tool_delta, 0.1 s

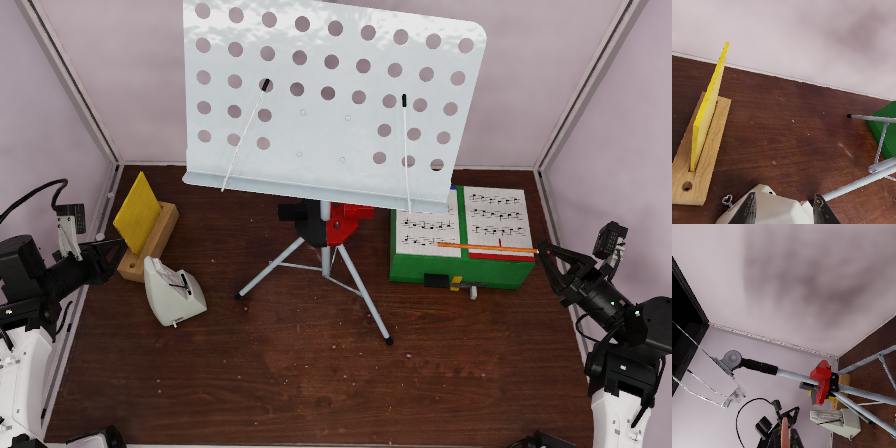R 342 716 401, -65 -9 75, 13 96 23, 6. L -412 856 484, 41 42 81, 88 -42 -23, 33. Camera 1113, 1 85 53, 100 -1 0

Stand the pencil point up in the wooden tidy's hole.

R441487532497497496494 L451587495468482473507
